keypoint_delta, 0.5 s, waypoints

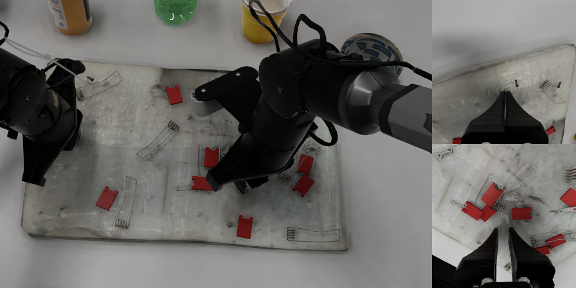R 85 675 290, -12 99 -5, 81 13 57, 14. L -139 683 344, 12 96 25, 22 -27 94, 0. Camera 710, 6 89 44, 100 -7 0

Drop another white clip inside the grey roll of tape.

R498521502506500505497498502 L496513496497503491496501491
